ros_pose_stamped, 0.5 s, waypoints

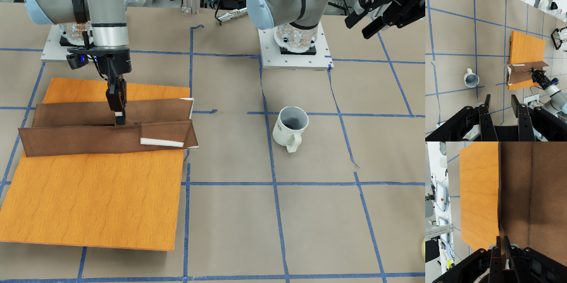R 442 -170 148, 62 4 -78, -78 -5 -62, 11. L 436 294 447, 1 -46 -89, 0 -89 46, 43. Camera 869 5 799, -49 7 -87, 2 100 7
right_pose: {position: {x: 0.4417, y: -0.1696, z: 0.1479}, orientation: {x: -0.688, y: 0.647, z: -0.226, w: 0.240}}
right_gripper: {position: 0.0113}
left_pose: {position: {x: 0.4360, y: 0.2941, z: 0.4471}, orientation: {x: 0.972, y: 0.001, z: 0.003, w: 0.234}}
left_gripper: {position: 0.0433}

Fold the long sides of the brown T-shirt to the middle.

right_pose: {position: {x: 0.4307, y: -0.1709, z: 0.1371}, orientation: {x: -0.682, y: 0.641, z: -0.242, w: 0.254}}
right_gripper: {position: 0.0362}
left_pose: {position: {x: 0.4361, y: 0.2941, z: 0.4469}, orientation: {x: 0.972, y: 0.002, z: 0.002, w: 0.234}}
left_gripper: {position: 0.0429}
